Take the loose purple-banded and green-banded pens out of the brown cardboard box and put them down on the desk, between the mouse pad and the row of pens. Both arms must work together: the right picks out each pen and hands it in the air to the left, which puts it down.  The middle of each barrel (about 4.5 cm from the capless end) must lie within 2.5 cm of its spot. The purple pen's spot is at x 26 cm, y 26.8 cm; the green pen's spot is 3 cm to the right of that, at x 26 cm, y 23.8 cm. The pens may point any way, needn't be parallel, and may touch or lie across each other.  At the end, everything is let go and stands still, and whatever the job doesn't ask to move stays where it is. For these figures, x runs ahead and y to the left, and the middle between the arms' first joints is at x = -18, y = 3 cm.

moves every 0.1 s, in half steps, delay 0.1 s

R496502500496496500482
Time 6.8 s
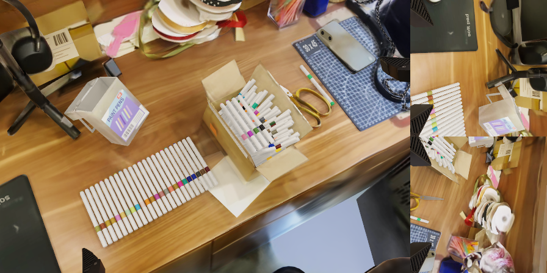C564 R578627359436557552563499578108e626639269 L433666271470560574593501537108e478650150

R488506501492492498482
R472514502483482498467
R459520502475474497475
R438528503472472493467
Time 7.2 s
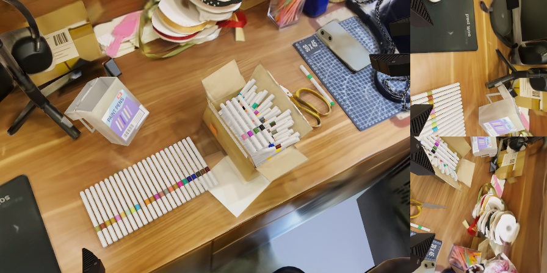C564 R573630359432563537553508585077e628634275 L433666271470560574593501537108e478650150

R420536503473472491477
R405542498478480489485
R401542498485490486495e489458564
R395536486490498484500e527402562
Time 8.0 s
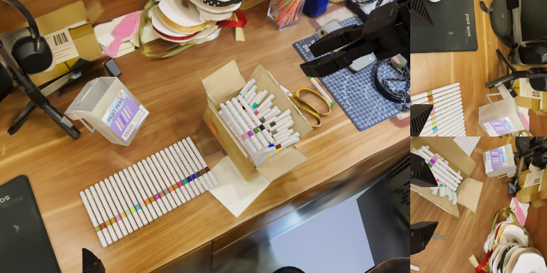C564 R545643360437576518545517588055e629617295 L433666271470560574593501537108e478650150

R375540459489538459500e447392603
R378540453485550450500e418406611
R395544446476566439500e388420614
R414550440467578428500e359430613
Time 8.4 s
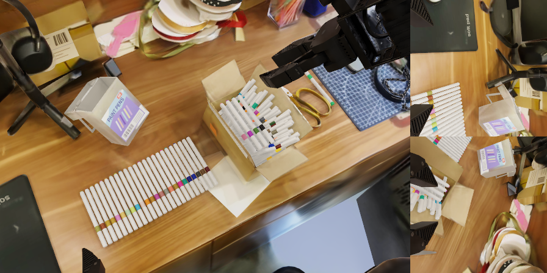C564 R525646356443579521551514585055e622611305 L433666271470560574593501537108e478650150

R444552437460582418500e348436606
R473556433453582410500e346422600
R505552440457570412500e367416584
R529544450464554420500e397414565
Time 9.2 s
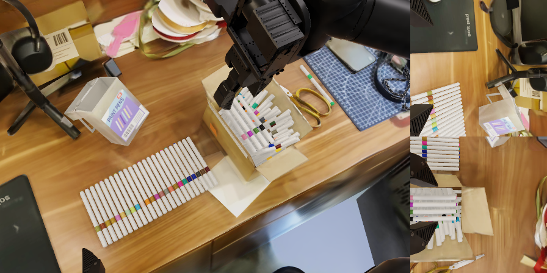C564 R516654346492599515586500551055e599598321 L433666271470560574593501537108e478650150

hold
hold
R497512505500500500477
R494524508500498500477
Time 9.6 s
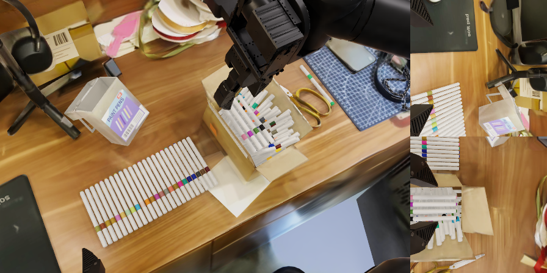C564 R516654346491598515586500551050e598598321 L433666271470560574593501537108e478650150

R493546510500498500462
R493562510498500499473e495496502 Le479490488
R498558504498500499483e498488504 Le472488484
R504540506501500498494 L496504496
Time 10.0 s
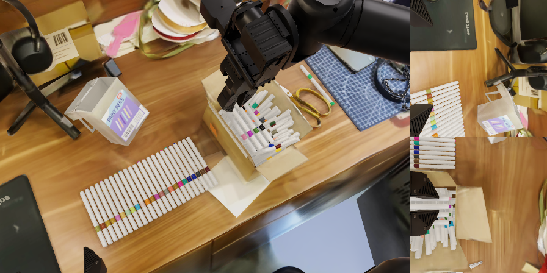C564 R514664348491598515586500551014e597599321 L433666271470559575593501537108e476649149

R504526504 L499504497
R502520501
R499516497 Le481490488
R496516494e498488504 Le476488486
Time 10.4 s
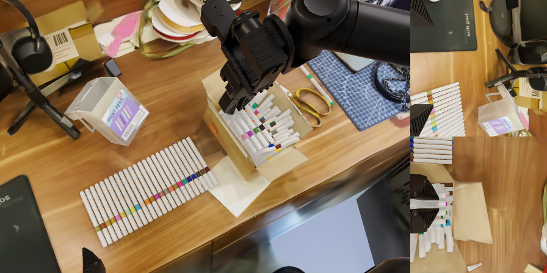C564 R514668349491598515586500551013e597598321 L433666271470559575593501537108e474648147

R498514495e498484504 L495502497
R502506501
R502506501500500500487
R502506501500500500487
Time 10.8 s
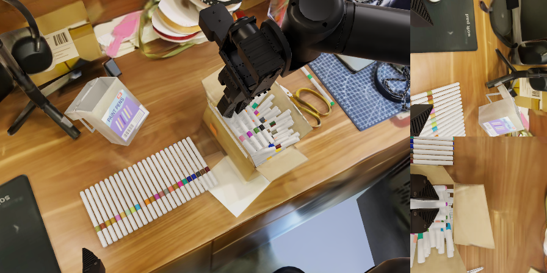C564 R513670348490598515586501552009e597597322 L433666271470559574593501537108e471647146

R504494502501500498491 L504498504500500496487e483500503
R504482500501500498492 L509496509499500493487e480506514
R500458500500500500492e502468505 L516486521498500490476
R499440502e504458506 L529476532500500487482
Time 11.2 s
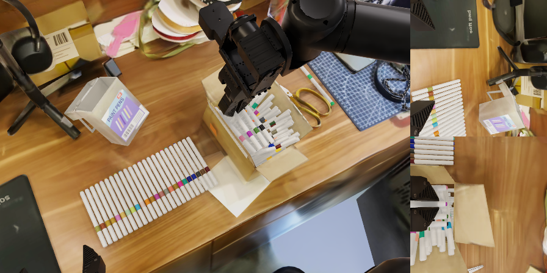C564 R514666347491599514586500552009e597594322 L436667272474563573593497537094e470650153

R494426504501500503492 L540458551503500490475e514560630
R490426497 L550454561502498492483e494546635
R468438484499500511492 L556452568501500489476
R446450473497498519492 L559458567498500486483e440508591
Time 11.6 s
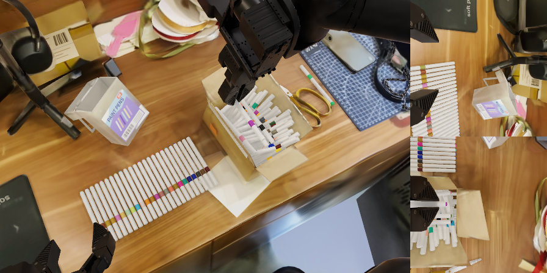C564 R511653347488598514586503551009e597589323 L445660281477565573592490538067e468658173

R426472457492496525492e492490503 L564458569496500480476e415494572
R411486450490498529492e487500503 L569464568494502477483e413484564
R408494446493498528492 L567470560494504477476
R408496441492496530492 L564468556494502475483
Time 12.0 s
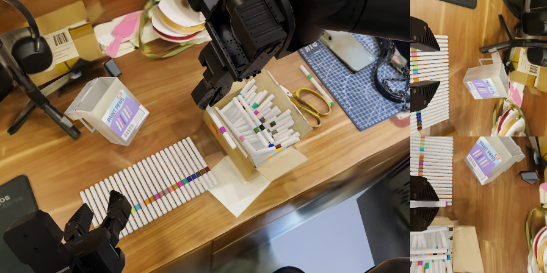C564 R494648338469595509583522551009e595589323 L458652294488570570589477539041e454656186

R408496441490496529492 L559466556495502473489e402456545
R409498444490498529492 L557468552494502475500
R417498446491496527492 L549472544495502478500
R429500449493496523492e479542497 L543476539495502478500e470474548
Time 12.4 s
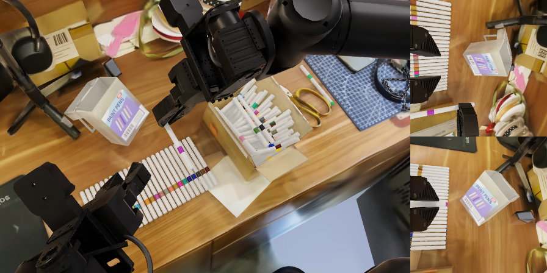C564 R475647327450587503575542551009e591593323 L469645304502574568583461540031e441650196

R450500466495498515492e482536496 L527484527496500485500e472476531
R467502472495498511492 L516490517499500493500
R485498490497500505492 L510496507
R496500496 L504498504e490492502
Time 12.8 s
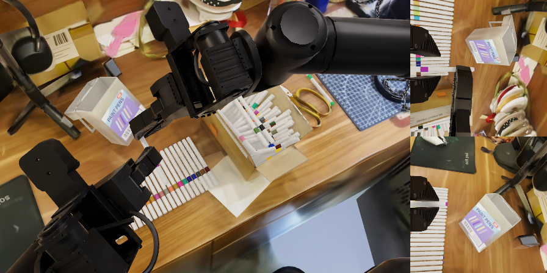C564 R468647322443582500571549550009e589598323 L473644308507574566580456541031e437647201

L504498502e491492500
hold
L504498500
L504498502
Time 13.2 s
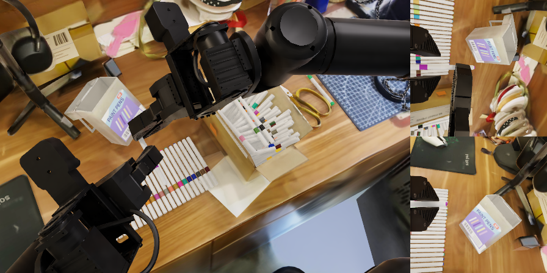C564 R468647322443582500571549550009e589598323 L473643308508574566580456540031e436646201

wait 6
L501502503
L501508507
L503516513e475482497
L503524517e468476497
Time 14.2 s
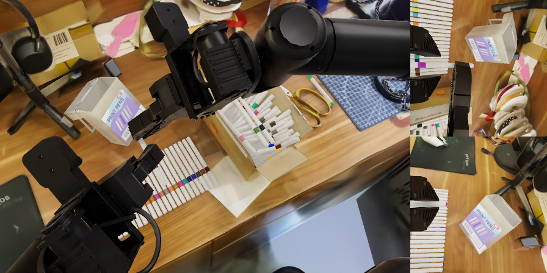C564 R468647322443582500571549550009e589598323 L474644310508574567580455540031e436646201

L498526517499500502493
L502524514497500501493
L502514510498500499488
L502506505500500500491e479482498
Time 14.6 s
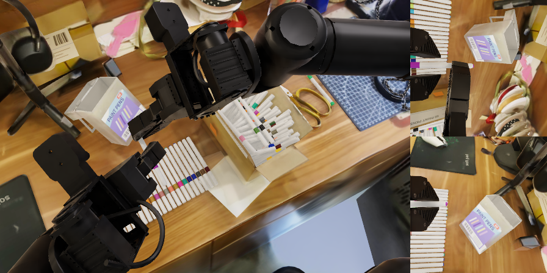C564 R468647322443582500571549550009e589598323 L474649313508574566580455540023e432643201

L499504502500500500477e470476497
L498502499499502502480
L503500499500502500488
L503500499500500500492
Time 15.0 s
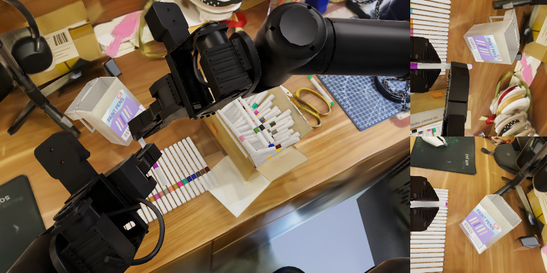C564 R468647322443582500571549550009e589598323 L474649313508574566580455541009e430640201

R503496499500500500517 L503500499500500500492
R505492498500500500517 L504500497500500500492
R517484502501500498524 L502502496e482482496
R527480509502500496516 L497504496e477478493
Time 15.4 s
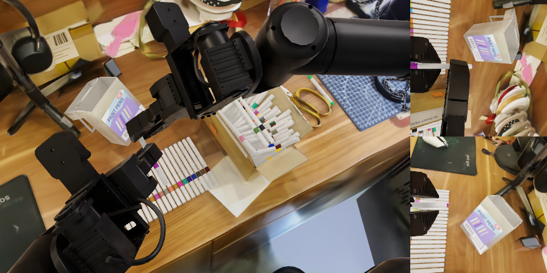C564 R469646322444583499571549550025e590597323 L474649313508574567579455541009e429639201

R545484522504500491519 L479516483495502506492
R560492532505500485513 L467526472492500507492
R576502544508502479514 L441540457488498512492
R588508552511504474509 L429554445484500514492
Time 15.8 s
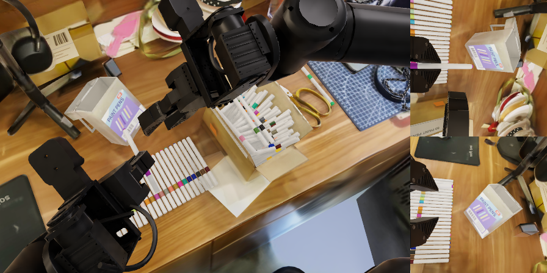C564 R480645327452588502576540551044e594594323 L467654308504578563582461543009e423634195

R595512556510504471505 L418560440482498518492e460452440
R593512555510502471500e521490497 L417562437480498517492e464450442
R595512556510502471500e520492496 L418562435480498517492
R594512553507502472500 L417564437481498515492
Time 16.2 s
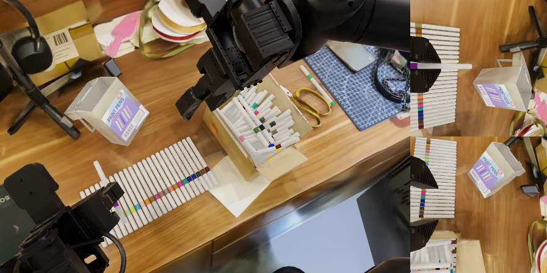C564 R500648337471595509583520552049e599591322 L450666296493585552585478548009e417626185

R590514553509504473500 L416564436481498515492
R584518551508504475500 L414564435480498517492
R565522536505502480500 L424558442481498515492
R547522527504502487500e512480499 L433552447484498514492
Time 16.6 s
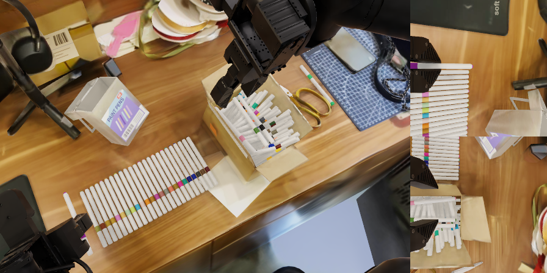C564 R516652346488598513586503551049e601589322 L434678284483589541586493550009e414619176

R524516514504500493500e509478500 L454538462488498510492
R514508512 L473526473491500505492
R506504505 L489514486
R505502503 L493506492
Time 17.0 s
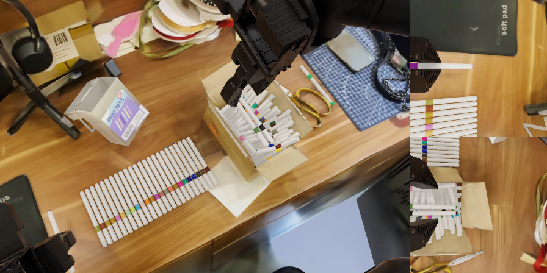C564 R518654348491599515586500551049e602587322 L427683279478591536586500551009e413616174

R504500502 L500504496
L500502496
L500502496
L500504496
L500504496
L499502497
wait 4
R497512505500500500483 L501506498
R496524509500502500483 L501508498
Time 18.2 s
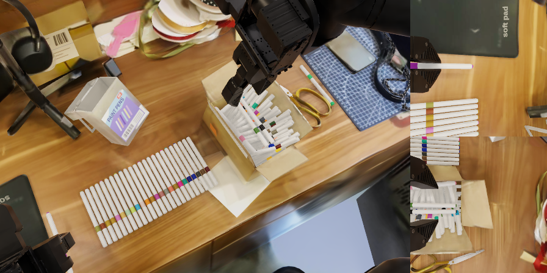C564 R519654349491598516586500551046e602588322 L427683279478591536586500551009e413616174

R496546509498502499466 L501518498
R495562511498502499474 L500524500
R497556505498502499483 L503528499
R499544497498500499494 L503526499
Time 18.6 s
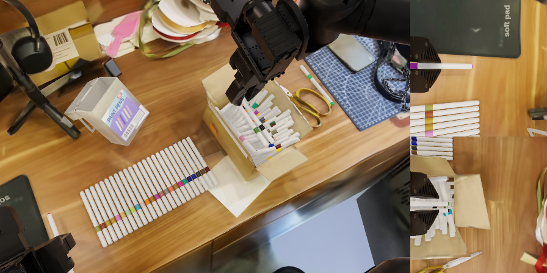C564 R518664351491598516587499550014e601590322 L427687279478591536586501551009e414617174

R499528497e497498501 L503520499
R499522497e497496501 L501512498
R499512502 L503504499500500500514
R498512499 L503500499500500500511
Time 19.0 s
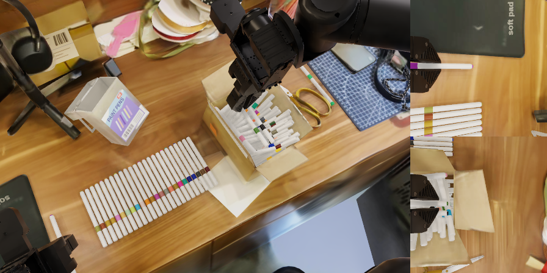C564 R518668351492598516586499550012e600591322 L427689279478591536586501551009e414618174

R499512497 L503488499500500500509
R499512497 L503478499
R499510497498500499488 L504462506503500499500
R499508497498500499488 L509452509
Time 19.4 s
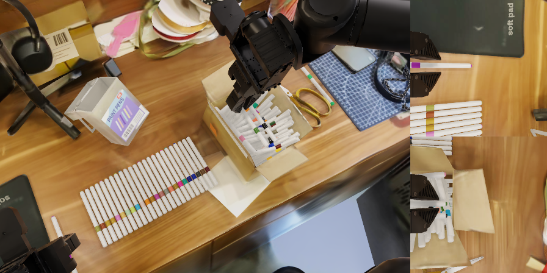C564 R518669351492598516587500550009e600591322 L428685279479591536586500551018e413617174

R499494497500500500491 L524442519506500496505
R499482497500500500492 L536438527511502492505
R499458497499500502492 L548442535513502491510
R497438501 L552446539513500491508
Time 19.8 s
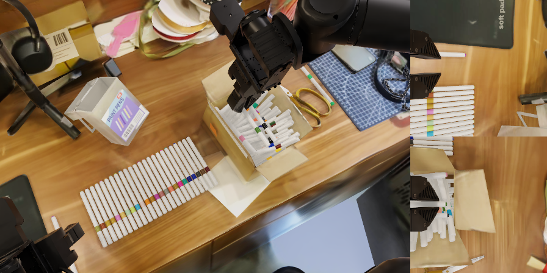C564 R518666350492599515587499550009e600590322 L434674283483590541586493551024e413617176

R489428499 L561450539512502488505
R482426496500498504492 L557450537514502489500
R459438480496498512492 L557452537514502489500
R440450468496498518492 L558454535513502487500
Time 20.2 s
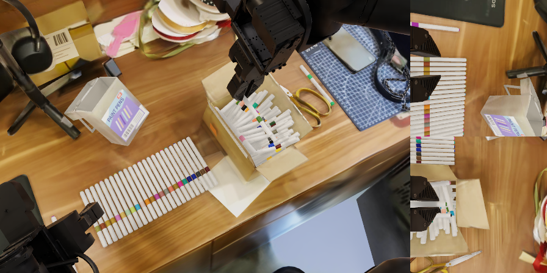C564 R515653349489598514587503550009e600586322 L446665291491587549585482549029e414622181

R417470452494496526492e487492503 L557452537513502487500
R400484444492496530492e485502504 L556452536514500489500
R400494440493496528492 L557452537514502489500
R399498434490494529492 L560454536512502488500e506512538
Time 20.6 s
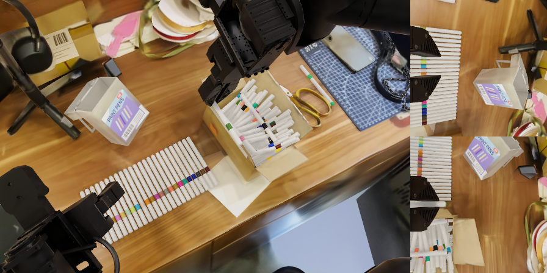C564 R499648341472595510584520550009e598585323 L456657297498583556584471546029e416626186

R397498433489494530492 L558454535512502488500e506508541
R398496436490496529492 L561454535513502491500
R409498440492496525492e469544500 L553458533512502490500
R418498444493496523492e470546498 L548462528510502489500
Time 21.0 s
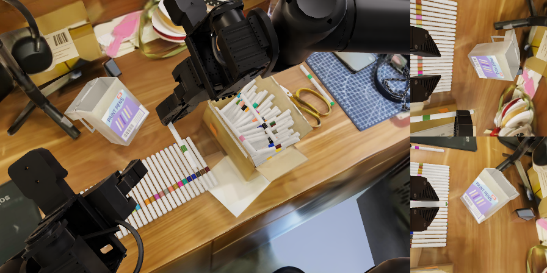C564 R477647328451587504576541551009e593591323 L469647305506577564581459542029e419629194

R443500458491498518492 L531474520507500495500
R465500472495498511492 L519484512505500498500e493488514
R483500489 L509492504e488484505
R491500491 L502496501
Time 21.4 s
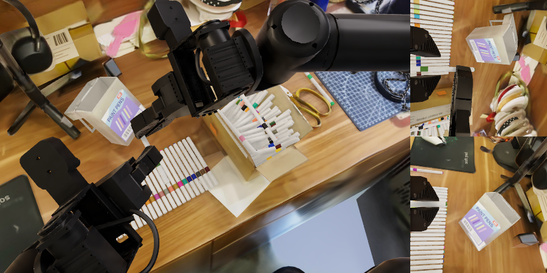C564 R468647322443582500571549550009e589595323 L473643308508574567580456540029e420630198

R496498496
R497500496
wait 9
L501504503
L502508505
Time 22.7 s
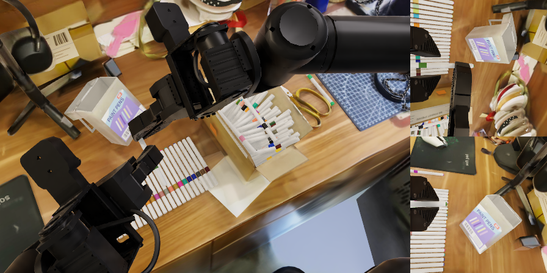C564 R468647322443582500571549550009e589596323 L473643308508574567580456540029e420630199

L503518513
L505526518
L505528518498500499495e497496510
L505526516496500498495e496492509
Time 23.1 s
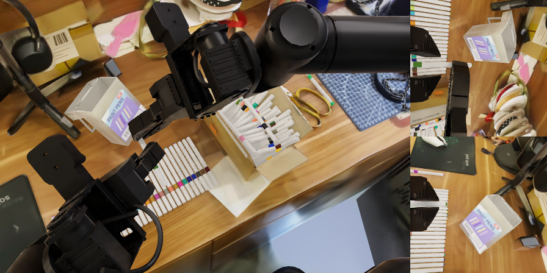C564 R468647322443582500571549550009e589596323 L474647312508574567580455540028e420630200

L499514511498500499489
L500508504500500500491
L499504502500500500477
L500506500498500499480
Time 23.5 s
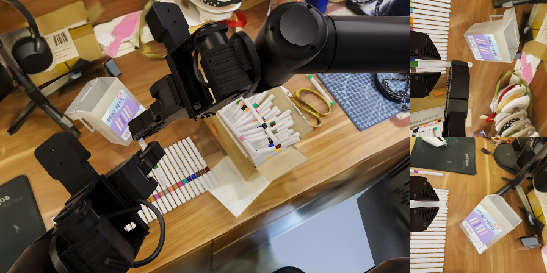C564 R468647322443582500571549550009e589596323 L474649313508574567580456540012e420629201

L502504501498500499488
L504502500500502500492
R503494499500500500517 L504502500500502500492
R505490498500500500517 L504502500500502500492
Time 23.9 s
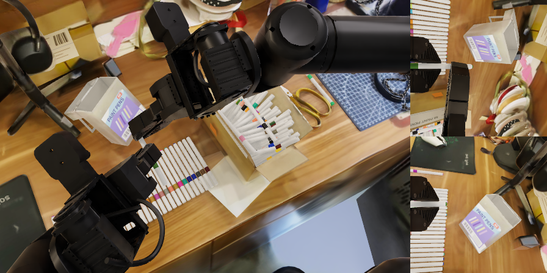C564 R468647322443582500571549550010e589595323 L474649313508574567580456540009e419629201

R513478500500498500524 L501504498e491488500
R522470506500500500516 L497504496e489486499
R524464510502502501509 L481516484494498504492
R526464506 L469528473490498506492
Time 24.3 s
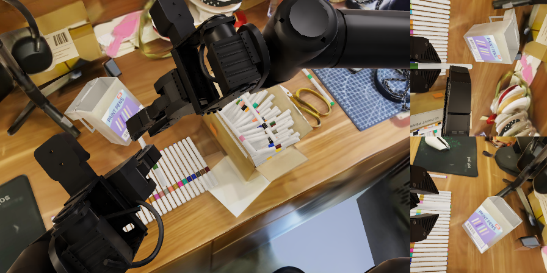C564 R471642321443582499571550550034e592594323 L473650312507575566581457540009e418626199

R523468507 L444544459485498513492
R521472508 L433558447481500515492
R514484507 L424564442480498519492
R507492508 L422568441480498519492
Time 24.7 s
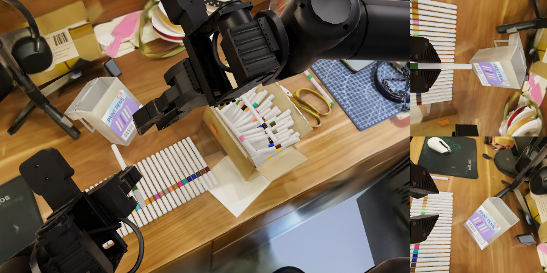C564 R475637321442582499570550550034e595592323 L460660303498582557584471545009e414622192

R504498506 L422570437480498519492
R504498506 L419570438478496518492
R504498506 L425568439479496516492
R504498506 L425568440480498517492
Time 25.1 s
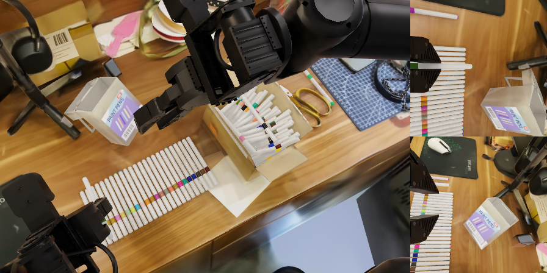C564 R475637321442582499570550550034e595592323 L444673291486588545586489550009e412617184

R504500506 L440566450484498514492
R504500506 L454564462487498509492
R502500505 L478554476491500505492
R503500504 L487546485495500502492
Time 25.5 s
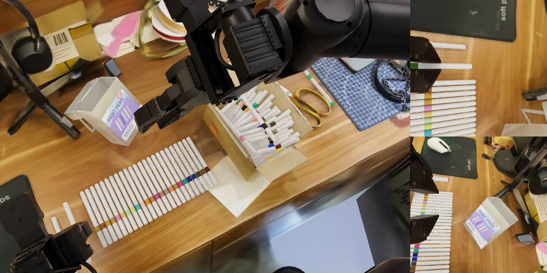C564 R475637321442582499571550550034e595592323 L433684283478590537586500551009e411615180

R503500504 L501532494
R502500505 L502524496
R502500505 L504510497498500499514
R502500505 L502504496498498499511
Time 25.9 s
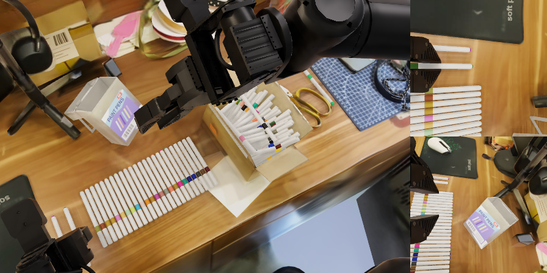C564 R475637321442582499571550550034e596592323 L433689283478591537586500550010e412616179

R502500505e496510498 L502486496500498500509
R502500505e496510498 L504470496
L504454493500500500511
L503442495500500500511
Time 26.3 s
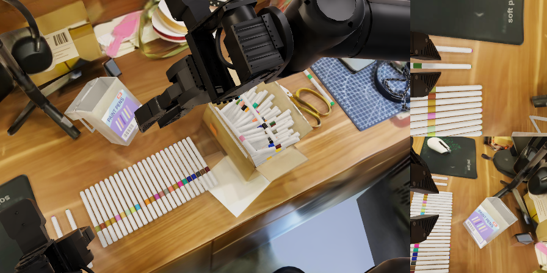C564 R475636322442582499571550550034e595593323 L434684282479591536586500551021e411614179

L502440496502502501529
L502442496501502503524
L500460496499500502532
L500472500502500501521
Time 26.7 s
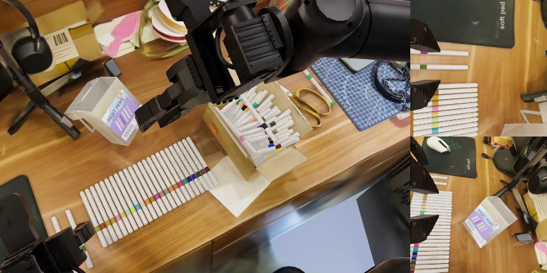C564 R475637322443582500571550550034e595593323 L435673281478591536586500551051e410611178

L498488499500500500513
L500496500
hold
hold
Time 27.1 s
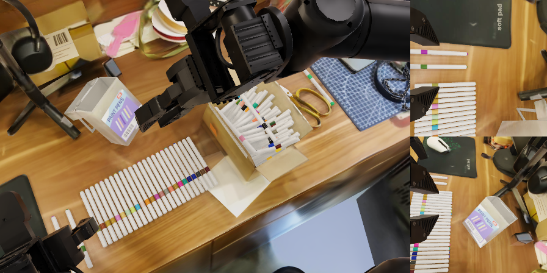C564 R475637322443582500571550550034e595593323 L435672281479591536586500551064e410610178

hold
hold
hold
hold
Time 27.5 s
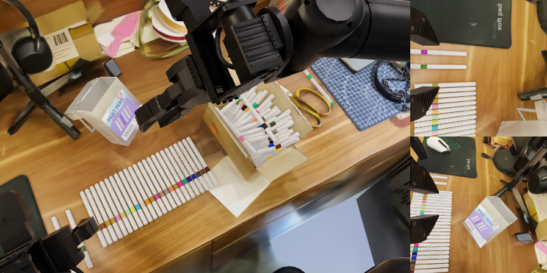C564 R475637322443582500571550550034e595593323 L435672281478591536586500551064e410610178

hold
hold
hold
hold
